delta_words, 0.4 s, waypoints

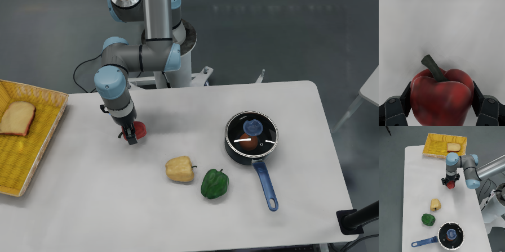R -216 952 486, 0 100 1, -28 0 96, 71. Camera 994, -2 88 47, 100 2 0

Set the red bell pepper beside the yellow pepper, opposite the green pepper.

R right 49 down 19 near 66 tipaway 0 close 40
